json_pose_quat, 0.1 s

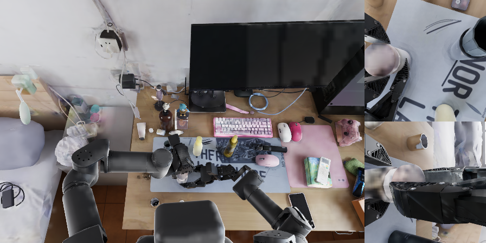R 353 9 40, -3 92 -39, 100 4 0, 54. L 354 7 100, -1 0 -100, 34 -94 0, 54. Camera 38 7 1233, 46 0 -89, 1 -100 0
{"right": {"position": [0.353, 0.009, 0.040], "rotation": [0.396, -0.578, -0.602, -0.382], "gripper": 0.054}, "left": {"position": [0.354, 0.007, 0.100], "rotation": [0.001, -0.985, -0.174, 0.003], "gripper": 0.054}}

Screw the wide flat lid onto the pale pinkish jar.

{"right": {"position": [0.353, 0.010, 0.040], "gripper": 0.047}, "left": {"position": [0.354, 0.006, 0.092], "rotation": [0.002, -0.985, -0.170, 0.002], "gripper": 0.040}}
